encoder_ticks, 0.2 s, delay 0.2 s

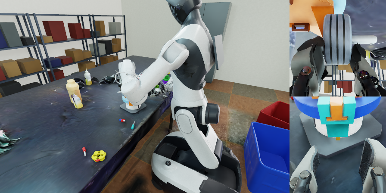R joints -46 -39 -14 -103 -44 19 -28, 300 -16 78, 57 80 -19, 82 -58 0, 56. L joints 52 -39 -47 -117 -146 -13 67, 424 173 182, 41 -28 -87, 56 83 0, 33. Camera -279 985 684, 46 -75 -47, -85 -53 0
1524,1602,1893,878,1553,2261,1734,56,2640,1609,1514,712,385,1895,2808,33

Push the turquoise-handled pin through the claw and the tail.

1510,1582,1896,920,1551,2245,1690,56,2640,1609,1514,712,385,1895,2808,0
